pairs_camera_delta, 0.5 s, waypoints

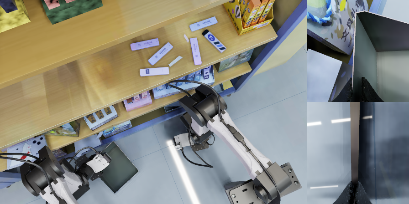R 182 167 1454, 1 25 97, -26 -93 24, 5. L -215 209 1333, 34 -47 82, 65 74 16, 10. Camera 1470, 0 -25 -97

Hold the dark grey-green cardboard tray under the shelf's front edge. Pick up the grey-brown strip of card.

R: grip=-5 | L: position x=+3 y=+5 z=-12 rotation rx=+0.3 ry=-0.8 rz=+1.1 grip=-10
